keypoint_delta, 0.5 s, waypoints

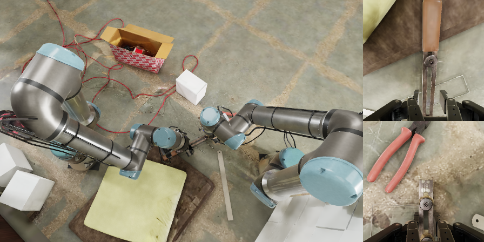R 166 1080 364, 16 98 8, 46 0 -89, 27. L 52 1057 306, 36 91 19, -46 0 89, 40. Camera 1099, 1 93 38, 100 -1 0

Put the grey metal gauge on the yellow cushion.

R500500500513500476488500524 L535521518498499504503499496
